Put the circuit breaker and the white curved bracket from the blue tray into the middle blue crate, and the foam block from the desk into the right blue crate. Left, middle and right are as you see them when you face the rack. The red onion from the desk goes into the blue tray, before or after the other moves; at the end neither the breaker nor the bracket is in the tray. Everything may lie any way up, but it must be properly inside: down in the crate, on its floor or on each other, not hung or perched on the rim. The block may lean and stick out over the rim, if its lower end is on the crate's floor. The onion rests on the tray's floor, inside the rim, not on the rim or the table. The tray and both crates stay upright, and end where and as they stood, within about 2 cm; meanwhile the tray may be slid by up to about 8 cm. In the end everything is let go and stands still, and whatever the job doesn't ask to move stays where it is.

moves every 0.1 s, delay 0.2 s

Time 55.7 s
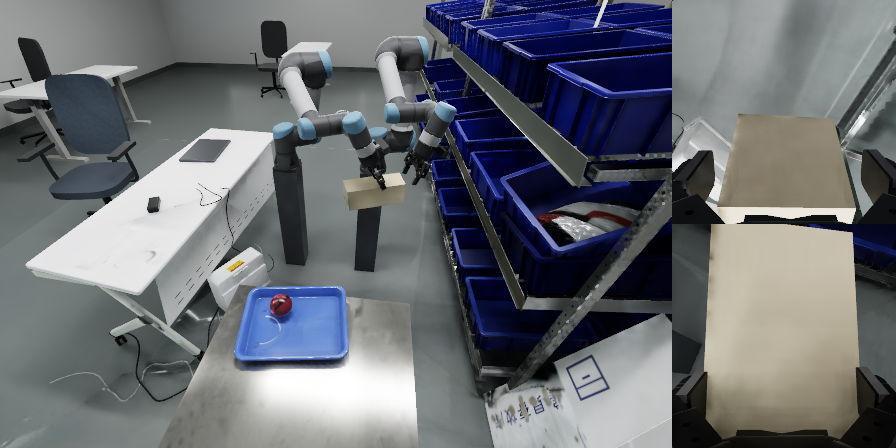C538 R546659517541591509522500403079 L574657524467594493525502403084

L492501500
L496501500
L498501499
L500500499
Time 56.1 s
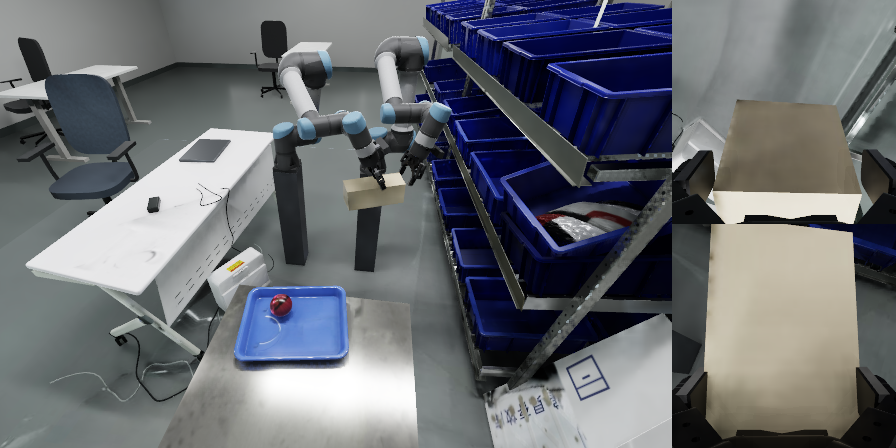C538 R546659517541591509522500403079 L571658523467594493525502403084

L501501498
L500501498
L499501498500501499500
L497500498
L496500497
L493500497
L490499497500501500500
L485499497
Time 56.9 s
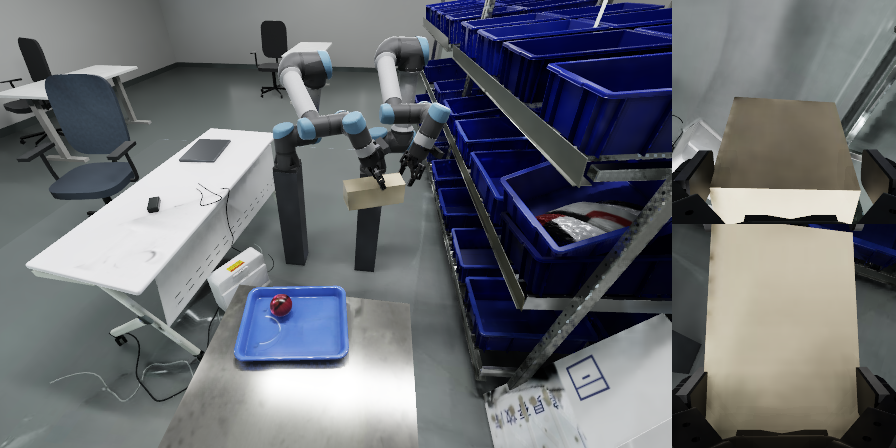C538 R546659517541591509522500403079 L570658522468594494524502403085

L481498496
L483498497
L487499498
L491499499
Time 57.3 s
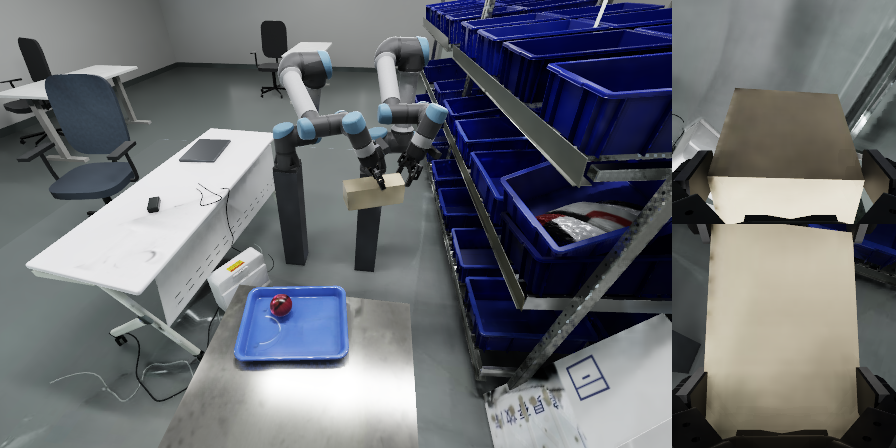C538 R546659517541591509522500403079 L567658522468594494524502403085

R501500502 L494499500
R501499502 L496499500
R502499502 L497499500
R502500502 L498499501
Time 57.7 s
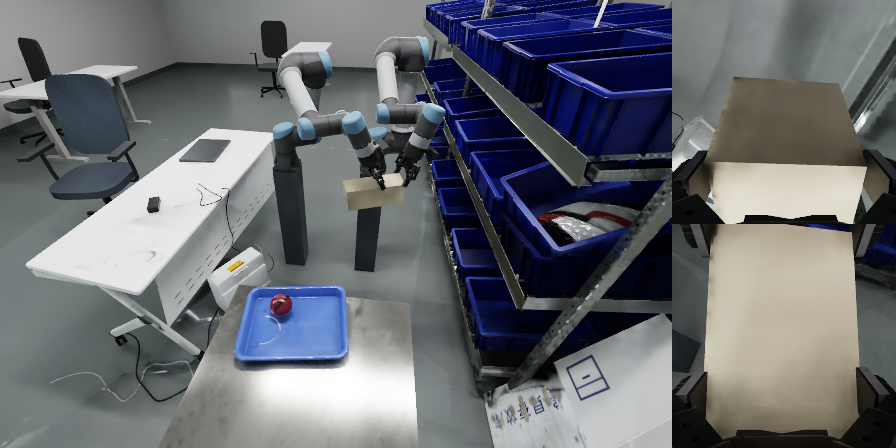C538 R546659517541591509522500402079 L565658521468594494524502403085

R502500502 L498499501
R502500502
R501500502
R501500502
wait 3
L500501501500501500460
R501500501 L500501500500501500460
L500501500500501500460
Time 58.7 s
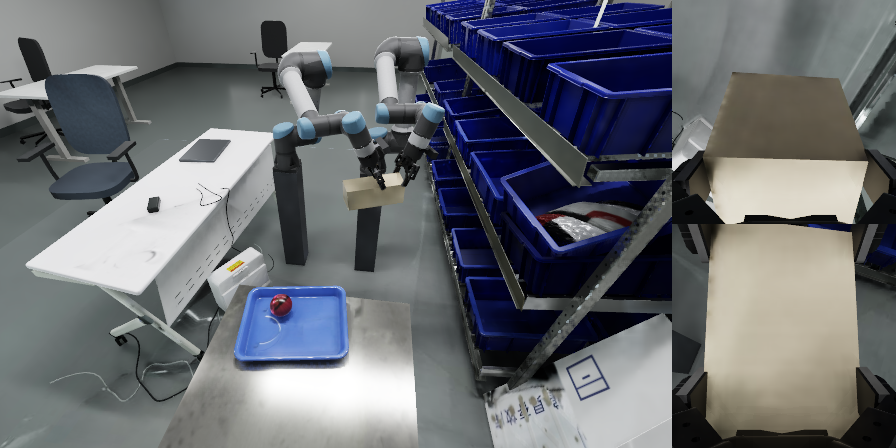C538 R546659517541591509522500403079 L564657521467594494523501403085

hold
R500499500500500500514 L501500500501500500460
R500499500500500500506 L502499501501500500460
R498498499497500500506 L502499500500500500460
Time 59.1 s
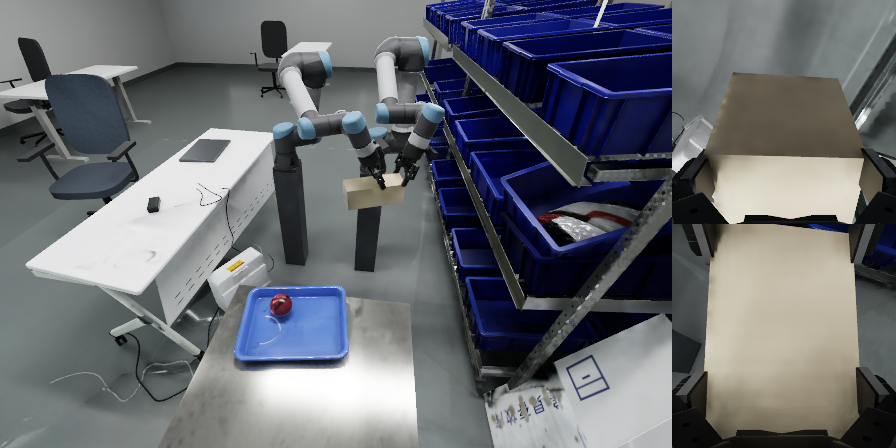C538 R546659517541591509522500403079 L564657521467594494523502403079

R497497498495500499506 L502499500500500500460
R493495497492500498500
R490495497489501498500 L502500500
R486494496487501497500 L502500500
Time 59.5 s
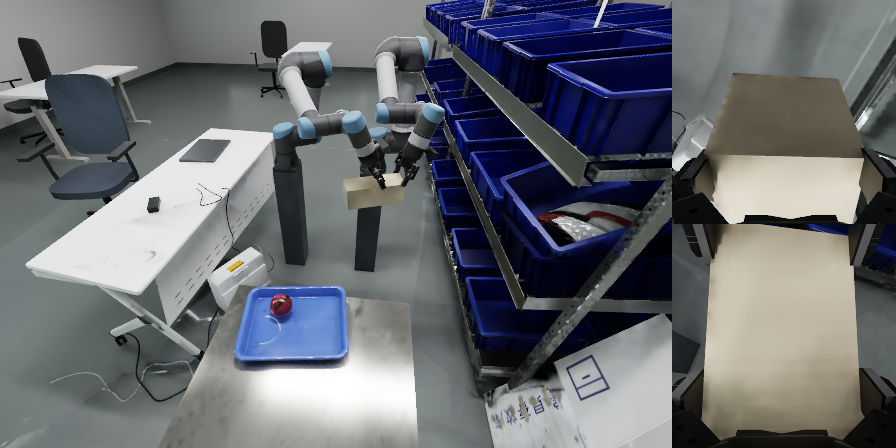C538 R546658517542591507523497403085 L564657522467594494523502403079

R484494495486501497500 L503500500
R482494494487501498500 L503500500
R481493494488501498500 L503500499
R479492493491501499500 L503500500
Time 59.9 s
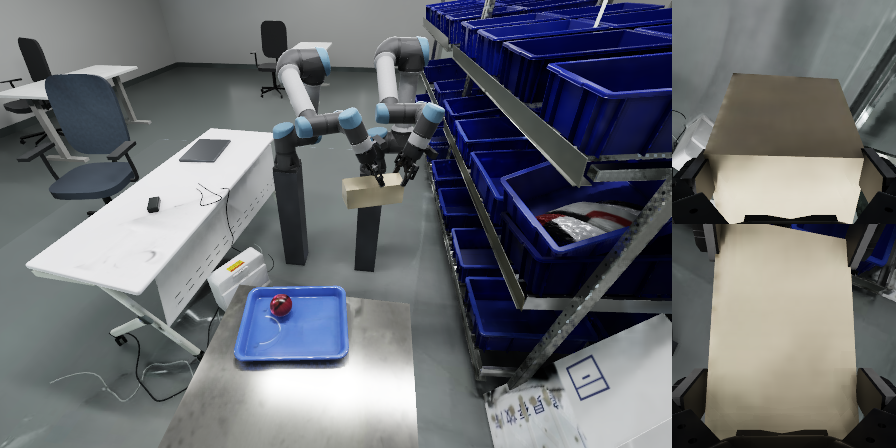C538 R544656517545589497522486404085 L564657522467594494522502403079

R477491492493501499500 L503500500
R466485489496501500500 L507500503499498499490
R456479487 L510499506498497498490
R446470484501501501500 L521497515496494496490
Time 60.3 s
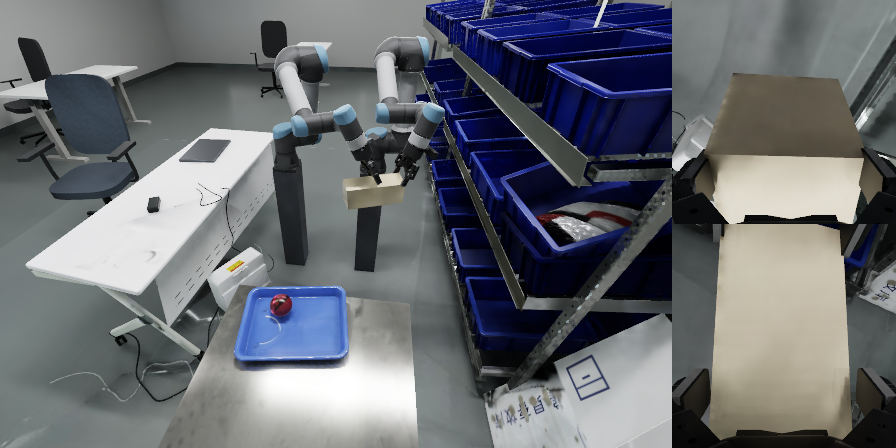C538 R539653516546588492522479405085 L565657522467594494523501403079

R439463483503501501500 L530495524493491494490
R441463483505501502500 L547492537489486492490
R446463484506501502500 L560490548486482489490
R457470487505501502500 L574488560482477487490
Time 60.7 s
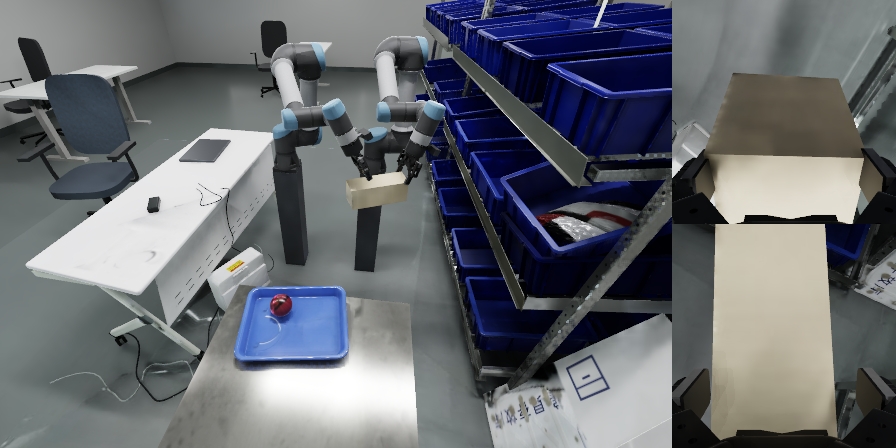C538 R527646513545589493522482404085 L572656527472595487529495405079

R467476489504501501500 L584486568480474485490
R477484492 L590485573478472484490
R485490494 L594484576478471483490
R490495495 L597485577478471482490
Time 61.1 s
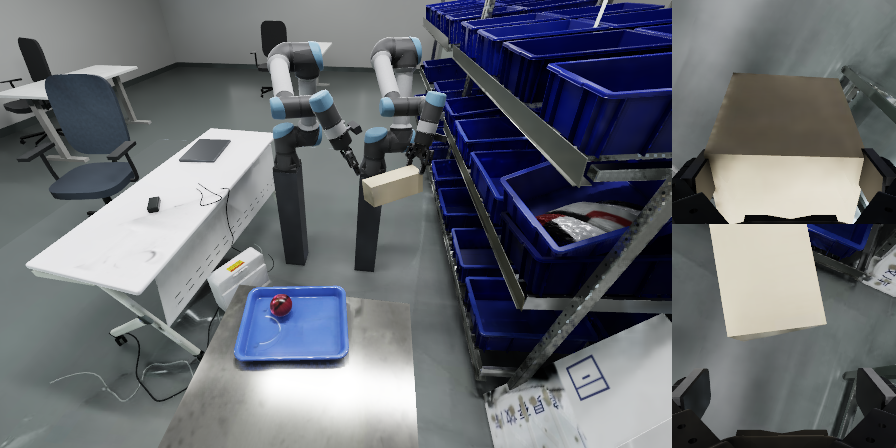C538 R519640511544590497522486404085 L592653542488594467546476415079

R493497495 L598485578478472481490
R494498496 L601487576478473479490
R495499496 L603488574479473478490
R497499497 L606490571480475475490
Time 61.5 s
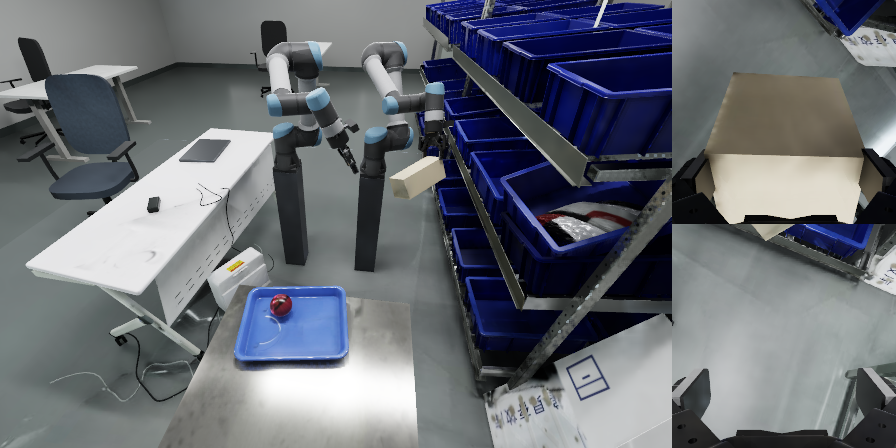C538 R518639510544590497522486403085 L616649560512586450559453434079

R498500498 L608492568482475474490
L611495564484477471490
L613497561486478469490
L615501556488479467490
